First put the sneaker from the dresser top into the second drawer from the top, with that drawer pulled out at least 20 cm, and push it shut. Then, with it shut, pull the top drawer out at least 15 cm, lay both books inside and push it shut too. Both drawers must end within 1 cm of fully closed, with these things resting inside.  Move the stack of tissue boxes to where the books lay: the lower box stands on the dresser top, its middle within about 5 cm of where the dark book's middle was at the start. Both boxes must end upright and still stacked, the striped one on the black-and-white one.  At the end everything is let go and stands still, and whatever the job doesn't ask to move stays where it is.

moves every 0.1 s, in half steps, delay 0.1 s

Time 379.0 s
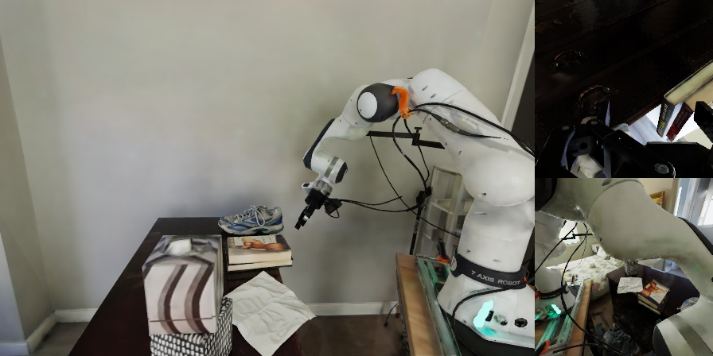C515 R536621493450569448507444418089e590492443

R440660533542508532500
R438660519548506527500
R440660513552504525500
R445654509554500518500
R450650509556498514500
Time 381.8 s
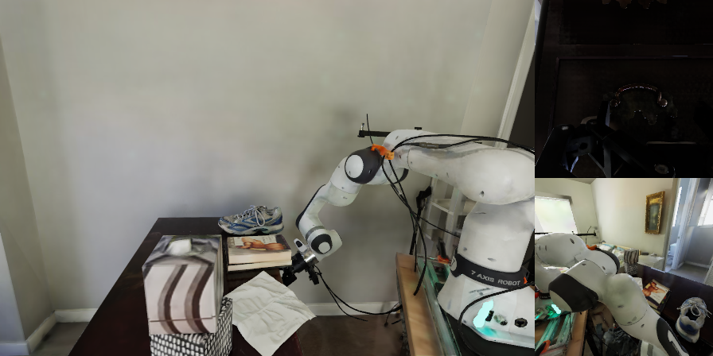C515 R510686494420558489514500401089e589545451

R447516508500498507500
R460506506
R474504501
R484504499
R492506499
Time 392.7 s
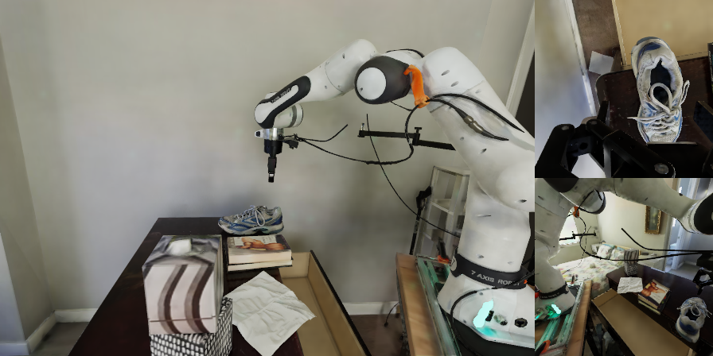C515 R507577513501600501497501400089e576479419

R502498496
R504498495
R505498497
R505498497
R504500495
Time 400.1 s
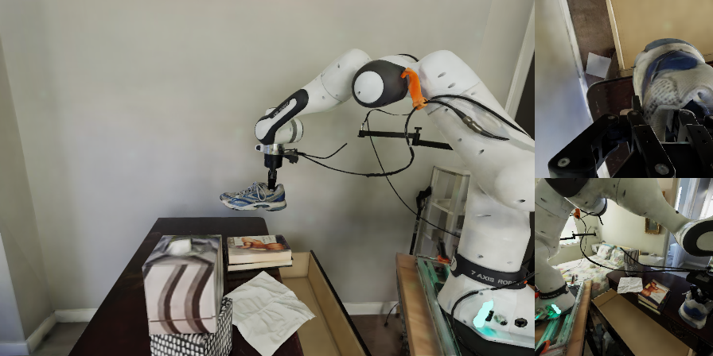C515 R508591511501600501495501400029e574482420

hold
hold
hold
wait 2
R509498499500486503490
R519496496501472504490
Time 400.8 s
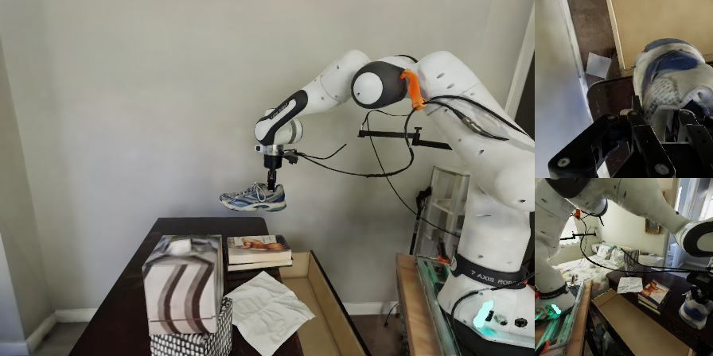C515 R508592511501600501496501400029e574482421

R534494493501452509490
R550490484501436512490
R560484475500426514490
R566476465499422516490
R567472460499420516490
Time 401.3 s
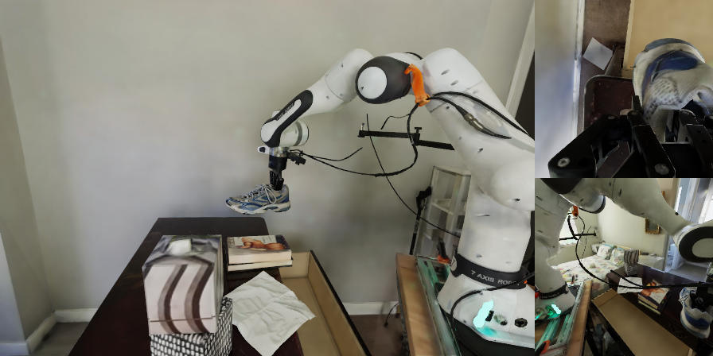C515 R512593513496600503531504405029e578479422

R566472455500418517490
R564474455500418517490
R564476455500418517490
R559480456500420517490
R555484456499420520490
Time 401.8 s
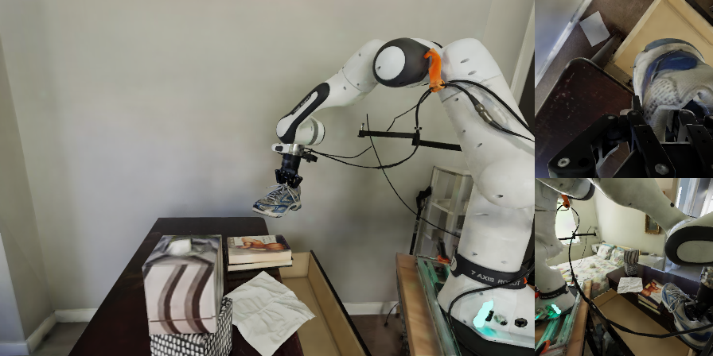C515 R523590511488599500575509434029e588471423

R547490459499420520490
R543496460499420520490
R541528461499440516490
R540558460498460514490
R528594460497480510490e519516533
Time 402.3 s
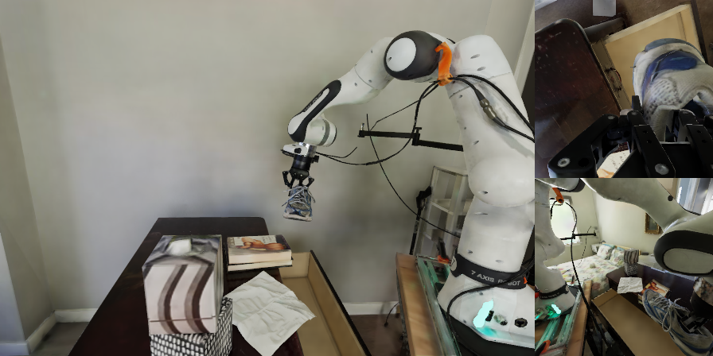C515 R531592509482598493596517477029e595469425

R515622465496490508490e507534549
R506640471496498505490
R505648479
R502652482
R498650484e496586574
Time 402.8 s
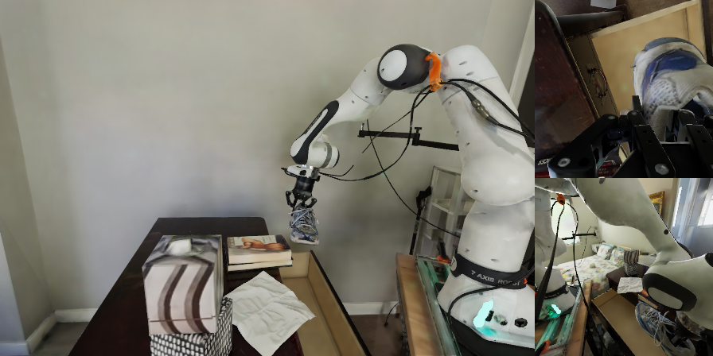C515 R535615504480598492597519485028e595476433

R495652489496502505490e502596579
R495654496496502505490
R498658504497504502490
R495660503
R491662501e506638564
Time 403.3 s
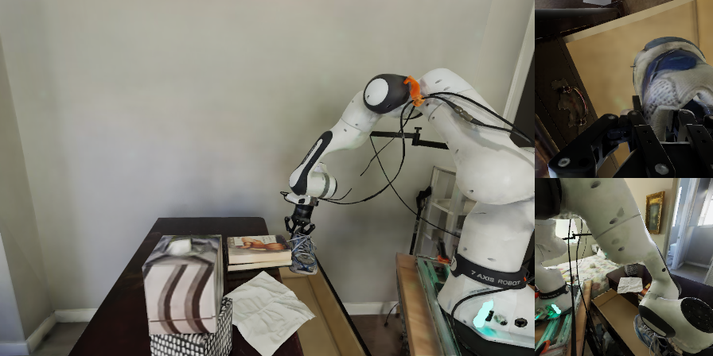C515 R535643502479597492597519485028e593493445

R490664500e513646560
R491654501495504503490
R495644503495506503490
R495616506497508502490
R491592504498506501490
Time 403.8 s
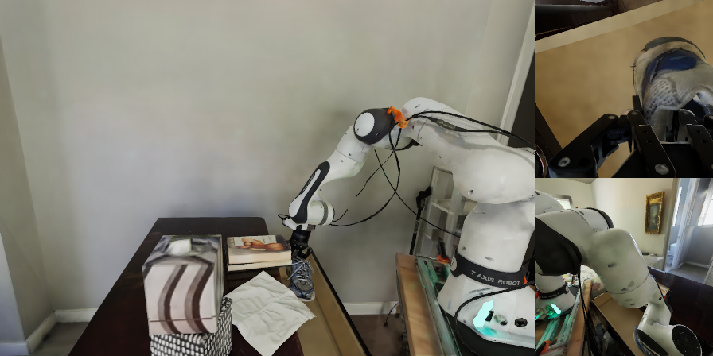C515 R535670502479597491597519486028e593516454

R491570501e512576511
R493558500e514564510
R496548498496506501490
R502544496496506501490
R503532493496506501490
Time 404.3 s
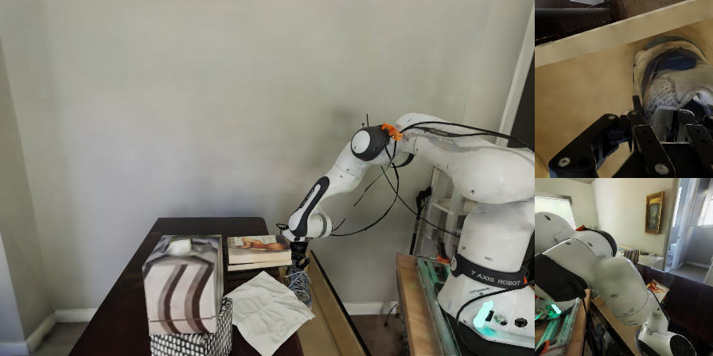C515 R533682503479597492597520486028e593529455

R503522490496504501490
R502512489496504501490
R504508488496504501490
R504506488494504499490
R505506487494504499490
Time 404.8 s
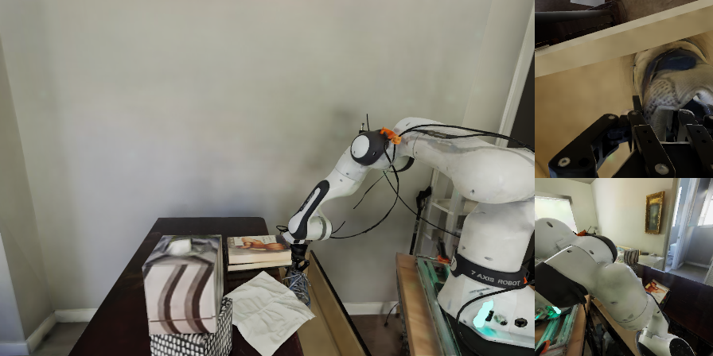C515 R533685504478597492597521485028e593532455

R506506488
R506504488
R506502491
R505500494
R505500494
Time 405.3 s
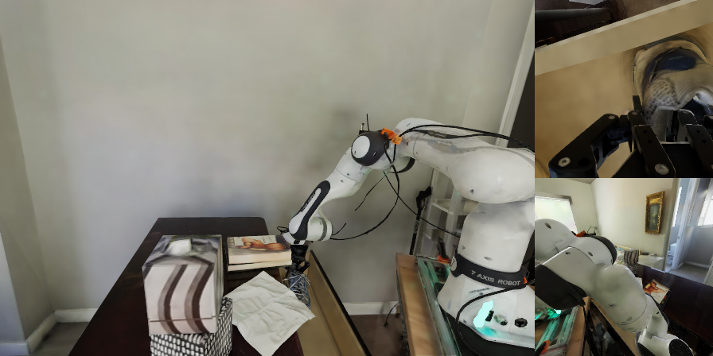C515 R533685503478597491596521483028e594533456

R504500495
R505500497
R503500498
R504500499
R504500499
R504500499
R504500499
R504500499
R504500499
R504500499
R504500499
R504500499
R504500499
R504500499
R504500499502500499524
R504500499502500499524
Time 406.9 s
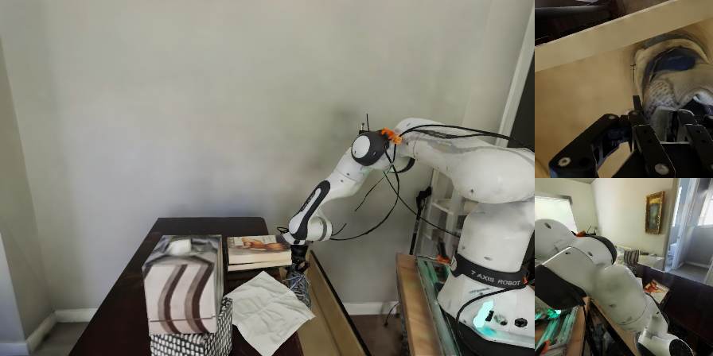C515 R533685502478597490596520483027e594533456

R504500499502500499524
R502498503502500499517
R501500504503500500508
R495498503
R495498503
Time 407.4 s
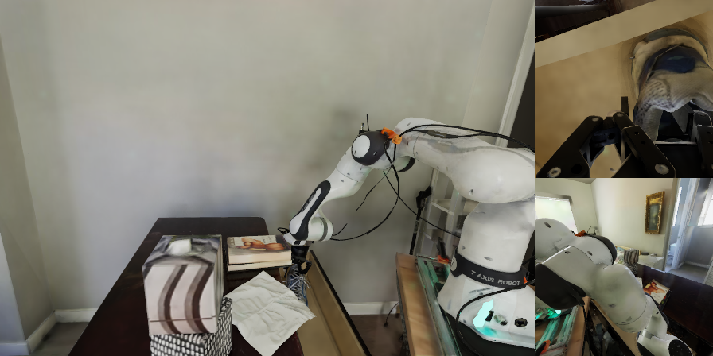C515 R534686501479597490597519483052e594532456

R495498503
R495498503
R495498503
R495498503
R495498503
R503470505
R510440507
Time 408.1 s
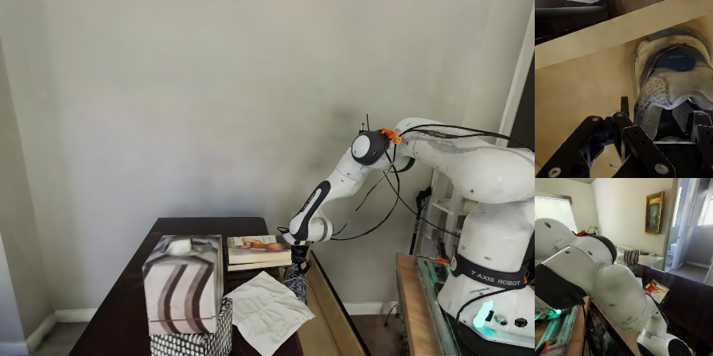C515 R534686502478597491597520483052e594532456

R520408508
R526382506
R535374497483512493500
R540374487468524486500e534392496
R544380479453536479506e530408494
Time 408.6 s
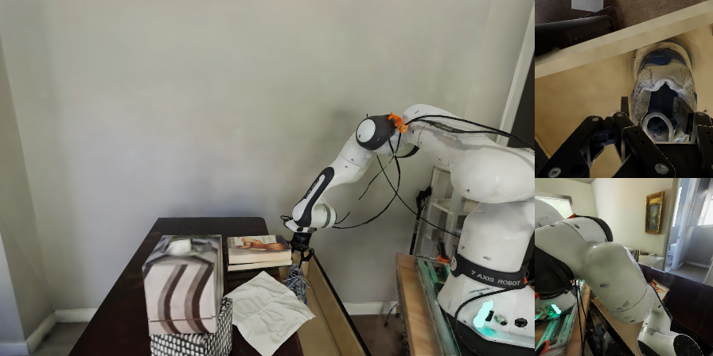C515 R537670506480598491596518481052e597519456

R545384478448544478506
R557406480446552479510
R564426487446558482505
R577458495448562488509
R583480500451566493505
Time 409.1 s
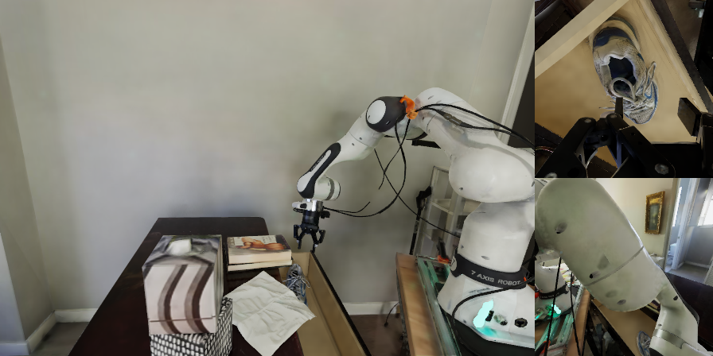C515 R551651504489594466587492451062e603506455

R594500505457570501508
R600510510461574508505
R589528511470576516509
R576540507479578522505
R537570501491576533509
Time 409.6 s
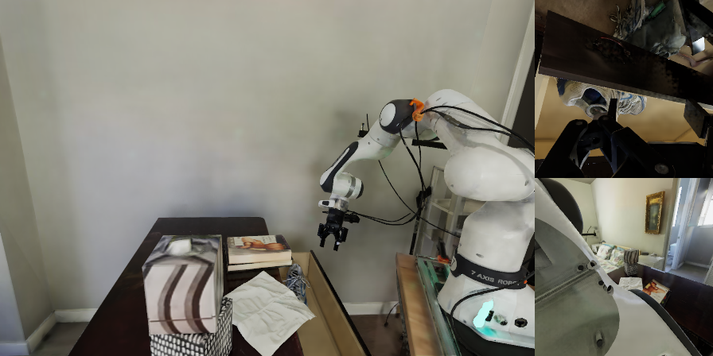C515 R576651506473585454557476422075e618507459

R503592498505572538505
R459612494516562543509
R432620494524552544505
R426604499527540542506
R430586508527532538500
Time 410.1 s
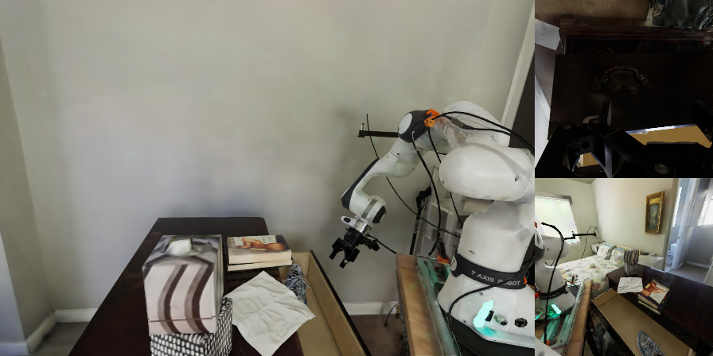C515 R581669503443579475525488404086e636517462

R447550518520522528500
R461522528514516520500
R469502536510510515500e528538495
R472494540508508511500e517526496
R474492536505506511500
